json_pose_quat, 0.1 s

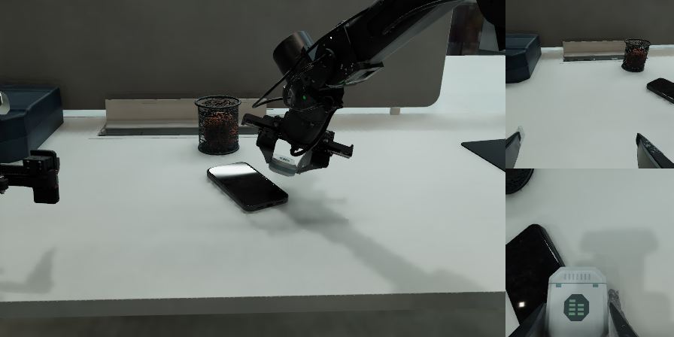R 441 -50 54, 56 23 -79, -4 -95 -31, 44. L 245 285 134, 98 -9 -15, -9 -100 1, 87. Camera -333 -13 379, 92 2 -40, 2 -100 0
{"right": {"position": [0.441, -0.050, 0.054], "rotation": [0.143, -0.945, 0.067, -0.288], "gripper": 0.044}, "left": {"position": [0.245, 0.285, 0.134], "rotation": [0.035, 0.757, -0.032, 0.652], "gripper": 0.087}}

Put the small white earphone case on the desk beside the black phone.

{"right": {"position": [0.441, -0.050, 0.068], "rotation": [0.144, -0.944, 0.067, -0.289], "gripper": 0.000}}
